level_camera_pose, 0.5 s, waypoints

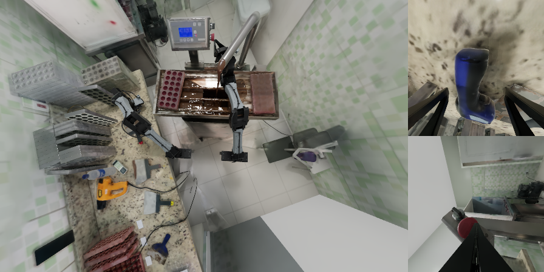R 54 608 634, -38 -21 90, -10 98 18, 0. L -621 921 345, -26 96 4, 63 20 -75, 92. Camera 957, -3 99 12, 100 3 0
R513652408462479590490598518000 L345730336474596504563520425092

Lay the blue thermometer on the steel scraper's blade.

R512649408462478590491598520000 L344731336474596504565520427092
